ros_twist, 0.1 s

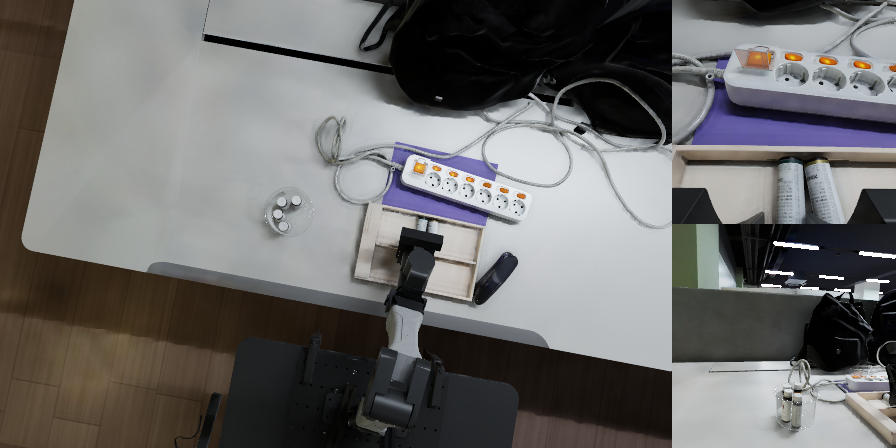R 425 -49 26, 80 -7 -60, -4 -100 5, 33. Camera 326 114 1508, 7 2 -100, 18 -98 -1

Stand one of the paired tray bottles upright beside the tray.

twist: {linear: {x: 0.000, y: 0.000, z: 0.000}, angular: {x: 0.00, y: 0.00, z: 0.00}}
gripper: {position: 0.032}
